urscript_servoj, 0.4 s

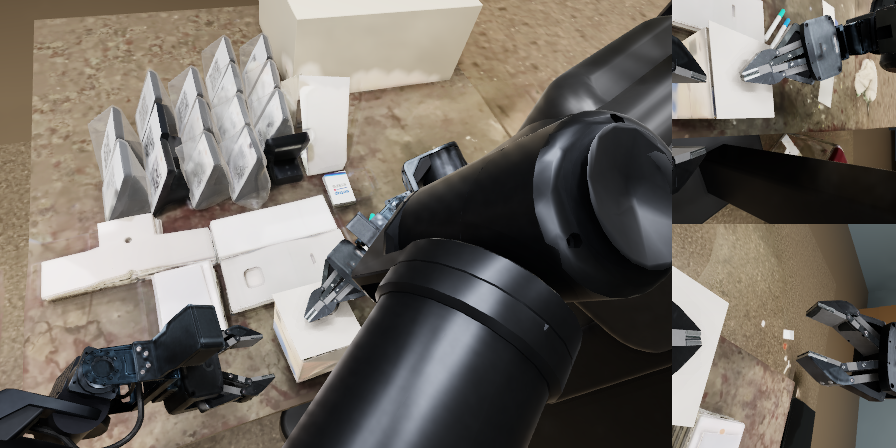R joints -8 -20 72 -108 0 26 26, 137 206 177, -10 88 -46, 99 12 0, 0. L joints 65 73 17 -98 18 -44 -66, 120 327 231, -26 -77 -58, -95 33 -1, 50. Camera -13 407 820, 34 -44 -83, -64 -76 14
servoj([-0.1348, -0.3437, 1.2593, -1.8864, -0.0036, 0.4520, 0.4543]) # right
rq_move(255) # right
servoj([1.1314, 1.2694, 0.2949, -1.7144, 0.3119, -0.7748, -1.1516]) # left
rq_move(137) # left

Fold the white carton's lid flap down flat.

servoj([-0.1346, -0.3344, 1.2633, -1.8366, 0.0007, 0.4131, 0.4492]) # right
servoj([1.1345, 1.2683, 0.2913, -1.7122, 0.3110, -0.7761, -1.1508]) # left
rq_move(135) # left
